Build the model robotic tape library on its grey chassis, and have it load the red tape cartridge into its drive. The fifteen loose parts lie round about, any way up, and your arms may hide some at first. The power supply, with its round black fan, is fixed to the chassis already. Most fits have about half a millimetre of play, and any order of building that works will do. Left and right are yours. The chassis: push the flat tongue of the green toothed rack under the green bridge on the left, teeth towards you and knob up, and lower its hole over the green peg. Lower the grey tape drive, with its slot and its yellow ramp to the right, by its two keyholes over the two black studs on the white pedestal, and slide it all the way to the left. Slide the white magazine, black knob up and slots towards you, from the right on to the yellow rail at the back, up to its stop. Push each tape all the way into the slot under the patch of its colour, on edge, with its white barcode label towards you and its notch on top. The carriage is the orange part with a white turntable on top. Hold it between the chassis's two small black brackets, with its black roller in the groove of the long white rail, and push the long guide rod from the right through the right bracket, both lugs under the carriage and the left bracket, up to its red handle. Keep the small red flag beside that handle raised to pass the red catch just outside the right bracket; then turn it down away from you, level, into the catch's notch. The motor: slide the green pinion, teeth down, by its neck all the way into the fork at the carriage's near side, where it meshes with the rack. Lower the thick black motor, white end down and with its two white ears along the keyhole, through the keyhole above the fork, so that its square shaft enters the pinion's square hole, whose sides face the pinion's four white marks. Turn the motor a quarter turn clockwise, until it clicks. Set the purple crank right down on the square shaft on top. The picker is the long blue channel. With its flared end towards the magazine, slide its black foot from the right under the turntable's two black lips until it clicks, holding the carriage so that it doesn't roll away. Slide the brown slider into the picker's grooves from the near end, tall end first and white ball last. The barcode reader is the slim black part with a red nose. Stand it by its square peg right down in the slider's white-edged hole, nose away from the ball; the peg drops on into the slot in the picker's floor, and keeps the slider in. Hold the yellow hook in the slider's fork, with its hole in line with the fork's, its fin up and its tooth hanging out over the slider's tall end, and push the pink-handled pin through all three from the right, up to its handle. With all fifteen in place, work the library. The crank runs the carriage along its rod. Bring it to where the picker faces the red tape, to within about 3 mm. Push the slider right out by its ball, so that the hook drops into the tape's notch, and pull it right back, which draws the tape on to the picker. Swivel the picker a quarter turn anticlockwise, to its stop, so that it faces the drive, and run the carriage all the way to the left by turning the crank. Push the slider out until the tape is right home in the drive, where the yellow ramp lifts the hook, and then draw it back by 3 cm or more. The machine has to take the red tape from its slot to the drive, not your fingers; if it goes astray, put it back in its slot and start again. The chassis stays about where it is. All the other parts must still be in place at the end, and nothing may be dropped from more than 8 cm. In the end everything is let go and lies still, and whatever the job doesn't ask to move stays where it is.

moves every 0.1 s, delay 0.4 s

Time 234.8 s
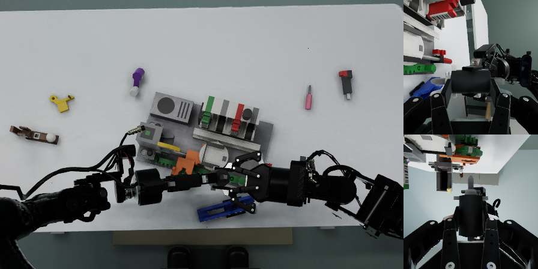C578 R511773285404525515486505401037e614720248 L511774283596525516526404493059e417709253

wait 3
L500500500500500500514
L500500499500500500512
L500500499500500500510
hold
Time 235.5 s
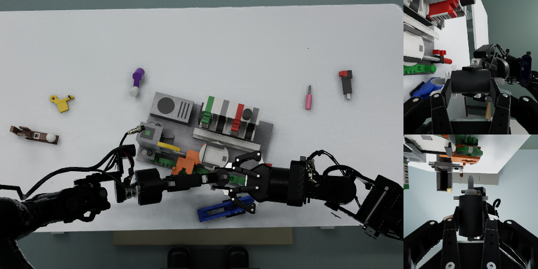C578 R511773285404525515486505401037e614721247 L511774283596525516526404493059e417709253

hold
hold
hold
L490498499
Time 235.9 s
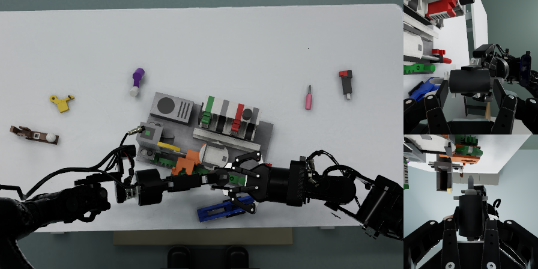C578 R511773285404525515486505401037e614721247 L511773283596524516526404493070e417709253

L482496497
L480496498
L489497499e485506485
L491497499e485509484
L488500498
L489500498
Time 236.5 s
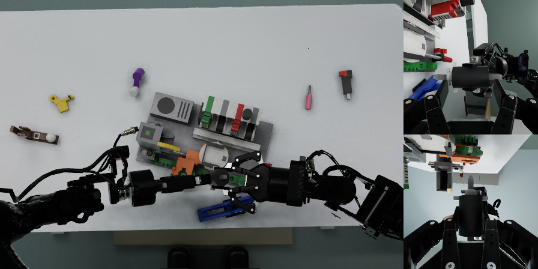C578 R511773285404525515486505401037e614721247 L506772282596524516526404493070e414708251

L492498498
L492498498e490507487
L492498499e489509484
L490500499
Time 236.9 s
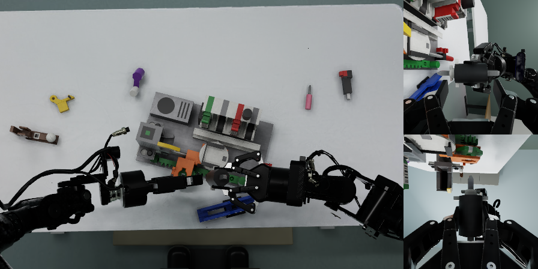C578 R511773285404525515486505401037e614721247 L502771282596524516526404493070e409710246

L493501498
L498500499
Le498505496
Le498505496
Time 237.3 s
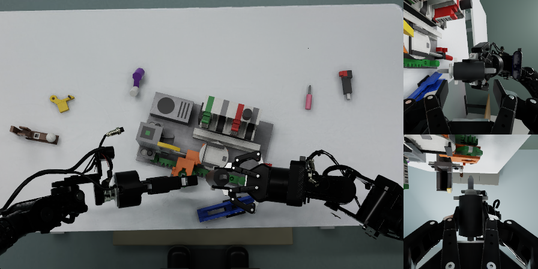C578 R511773285404525515486505401037e614721247 L499770281596524516526404493070e406711242

L498501499
hold
hold
hold
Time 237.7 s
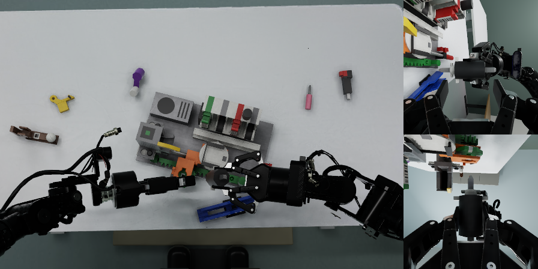C578 R511773285404525515486505401037e614721247 L499770281596524516526404493070e406711241

hold
hold
hold
R492502502499501497490 L491500500498498502500
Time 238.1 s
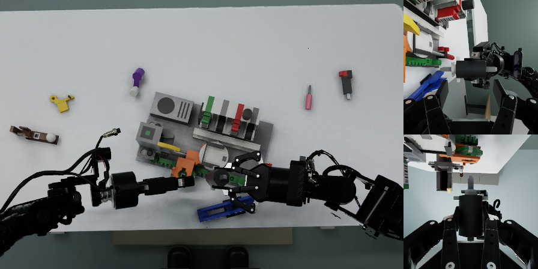C578 R511773285404525515486505401037e614721247 L499770281596524516526404493070e405711241

R484503504498503494490 L481498501496496504500
R473503505497505491490 L465495502493492507500
R467504506495506489490 L455494502491489509500e479475469
R465502505495505489490 L448493503490488510500e480472464
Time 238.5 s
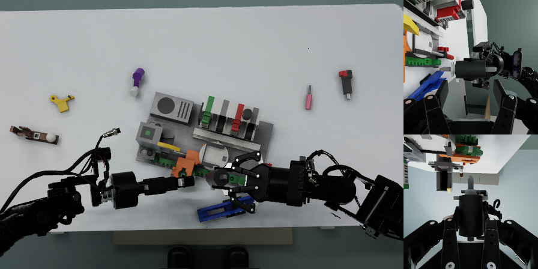C578 R510773285405527516485505401037e613721248 L498770281595525517527404495070e404709239

R467501504497504490490 L444493502489487510500
R474504503498503493490 L444493502489487511500
R481508501498502495490 L444492503490488512500
R492513501499502497490 L447491503491488511500
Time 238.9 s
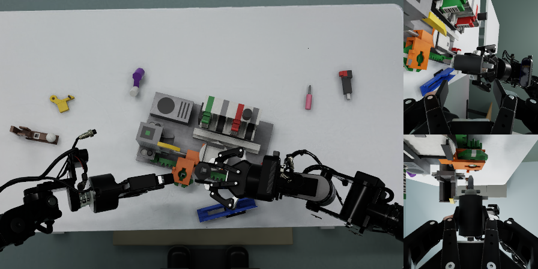C578 R498776289412543522476501403037e607720253 L482768281589539524537408511070e398701230

R497514501 L449491503491488510500
R501511500 L455492502492490509500
R501505499 L459493504493491508500
R501502499 L467494503494492507500
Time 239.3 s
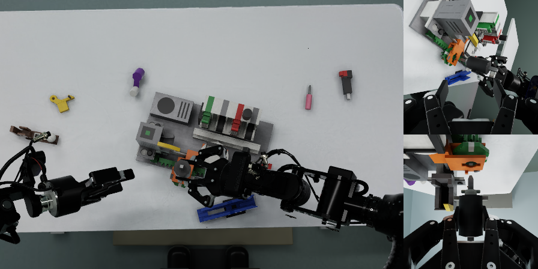C578 R490779290416550524473501404037e600721257 L460766281576557531548419533070e394690218

R501502499 L472494503496494506500
R501502499 L480495503497496504500
R501502499 L485496503498496503500
L493497502
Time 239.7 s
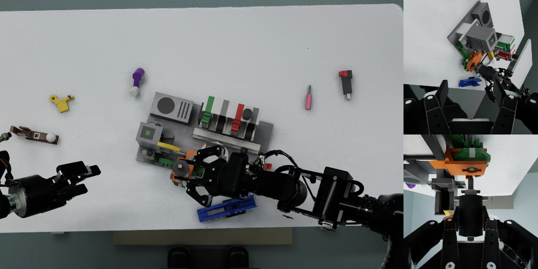C578 R490781291417550524472501404037e599722257 L444763281564570532551430550070e393685211

L497498502
L499499502
L499499502
L499500502
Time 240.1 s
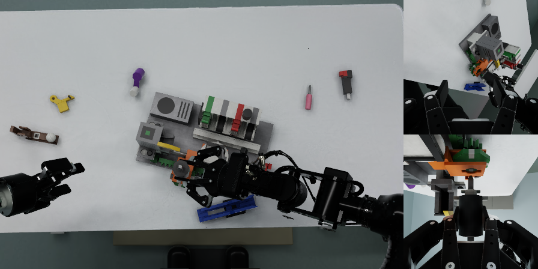C578 R490781290417550524473501404037e599722257 L438762281560574532552434554070e393684209

hold
hold
hold
hold
R500505500
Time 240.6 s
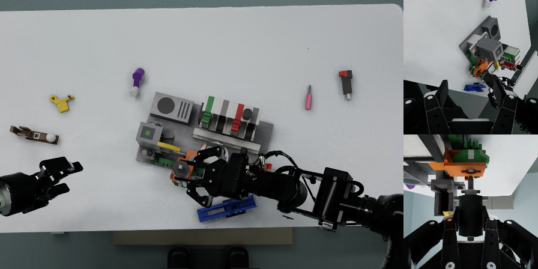C578 R490781290417550524473501404037e599722257 L437762282559574533552434554070e393683208

R500509501
R499511499
R498509499499499500490
R499506499
R499505500
R499506499
